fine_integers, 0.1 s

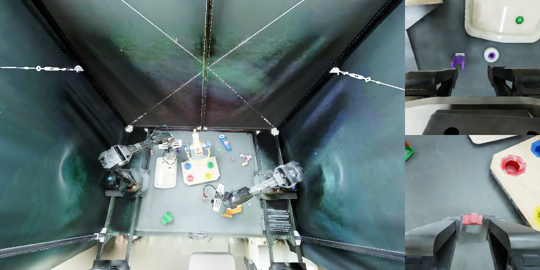R -89 -34 117, 19 66 -72, 96 -27 -1, 21. L 228 209 99, 1 0 -100, -14 99 0, 40. Camera -218 19 1240, 44 -2 -90, 1 -100 2
-8937,-3364,11668,-20451,-15398,-8134,2141,22774,20934,9912,-2146,31259,-55,3970

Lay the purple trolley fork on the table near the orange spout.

-8938,-3366,11665,-20435,-15421,-8127,2224,23472,19997,10291,-2037,31343,-27,3992
